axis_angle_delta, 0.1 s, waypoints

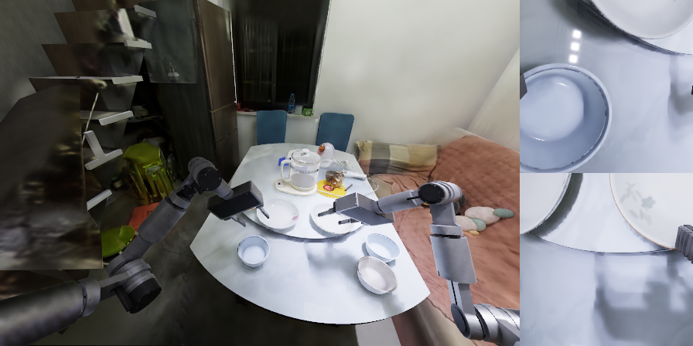R 605 -267 147, 47 44 -77, 6 -88 -47, 92. L 598 18 147, 22 -45 -86, -1 -89 46, 92. Base. Head 0 32. Camera 136 0 640, 85 0 -53, 0 -100 0

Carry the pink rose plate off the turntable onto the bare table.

right position: 0.0 0.0 -0.1; rotation: 0.64 0.76 -0.08 0.2
left position: 0.0 0.1 0.0; rotation: -0.45 -0.89 0.03 0.3
base: 0.5 0.0 0.1
